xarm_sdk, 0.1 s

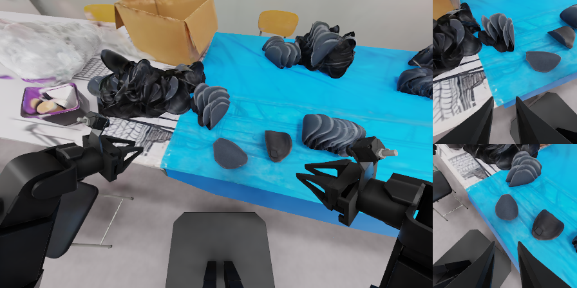R 316 -167 271, 60 51 -62, 64 -76 -1, 29. L 401 241 227, 65 -45 -62, -57 -82 0, 29. Base. Camera 216 25 569, 50 0 -87, 0 -100 0
right.set_servo_cartesian([316.2, -166.9, 271.4, -179.5, -51.6, 39.7])
right.set_gripper_position(246)
left.set_servo_cartesian([400.7, 240.8, 227.2, -179.7, -51.9, -34.9])
left.set_gripper_position(249)
base.move(0.0, 0.0, 0.0)

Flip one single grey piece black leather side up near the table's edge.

right.set_servo_cartesian([316.2, -166.9, 271.3, -179.4, -51.5, 39.7])
right.set_gripper_position(249)
left.set_servo_cartesian([400.7, 240.8, 227.1, -179.7, -51.9, -34.9])
left.set_gripper_position(253)
base.move(10.0, -1.6, 0.3)
